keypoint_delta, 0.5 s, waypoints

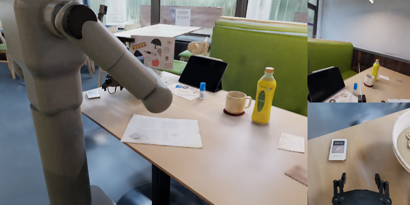R -192 439 1174, -29 71 64, 94 8 34, 70. L -103 238 1299, 98 2 -20, -19 -20 -96, 2. Camera 511, 0 40 92, 100 0 0

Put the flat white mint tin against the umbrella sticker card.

R394500502507503506517490508 L500500500501501505499499496
